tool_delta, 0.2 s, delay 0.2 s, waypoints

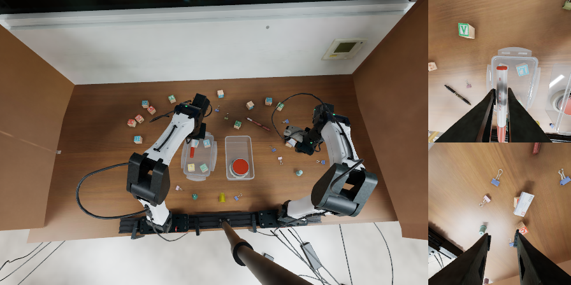R 374 791 284, -1 100 0, 52 0 85, 36. L -88 782 338, -10 99 13, 99 11 -6, 16. Camera 918, 0 93 36, 100 0 0

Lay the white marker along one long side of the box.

R500500500500500500499 L492545472499505496484
